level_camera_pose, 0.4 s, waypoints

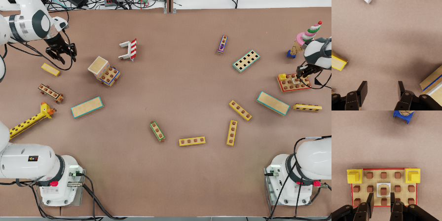R 688 958 548, -1 100 2, 99 1 14, 31. L -519 932 631, 8 98 -16, 98 -5 16, 56. Camera 1038, -1 94 35, 100 1 0
R672740387499600502599501514031 L370733408508598484598495516056

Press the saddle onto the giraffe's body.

R672740387499600502599501514030 L346737411529593476576493565056
